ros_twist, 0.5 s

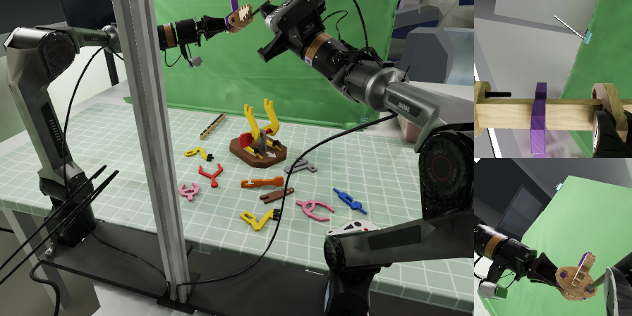R 236 -75 456, 55 77 32, 53 -62 58, 5. L 404 67 401, 49 -86 11, 85 45 -28, 8. Camera -390 -207 531, 81 25 -54, 29 -96 0

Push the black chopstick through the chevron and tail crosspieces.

right_twist: {linear: {x: 0.020, y: 0.011, z: -0.007}, angular: {x: 0.00, y: 0.00, z: 0.00}}
right_gripper: {position: 0.000}
left_twist: {linear: {x: 0.000, y: 0.000, z: 0.000}, angular: {x: 0.00, y: 0.00, z: 0.00}}
left_gripper: {position: 0.000}
